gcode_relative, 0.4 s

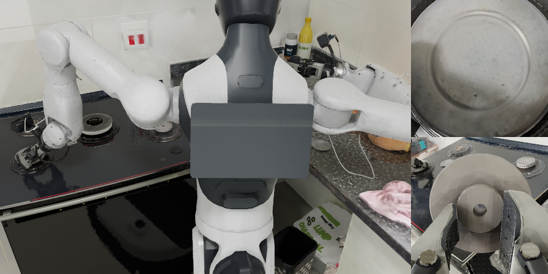R 312 -199 314, 42 91 7, 90 -40 -19, 28. L 270 696 5, 36 67 -65, 86 -50 -4, 94. Camera -937 144 856, 83 -4 -55, -5 -100 0

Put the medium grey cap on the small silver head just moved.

T1 G91 G1 X0.0 Y0.0 Z0.0 A0.0 B0.0 C0.0 S0.0
T2 G91 G1 X0.2 Y-0.1 Z23.4 A0.0 B0.0 C0.0 S53.5
